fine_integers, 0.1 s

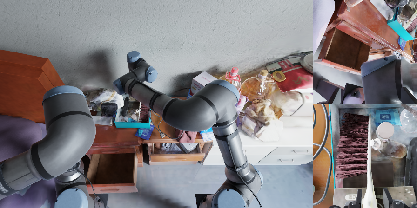R 631 90 506, 0 0 -100, 4 100 0, 34. L 81 508 640, 43 -49 -76, 25 -74 62, 88. Camera -98 -43 1299, 64 2 -77, 1 -100 -2
63127,8956,50620,634,31388,1,3379,8101,50830,63985,24304,5127,4531,8755

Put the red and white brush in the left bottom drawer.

63060,8857,48252,628,31393,-8,3373,8094,50830,63986,24309,5126,4530,8760
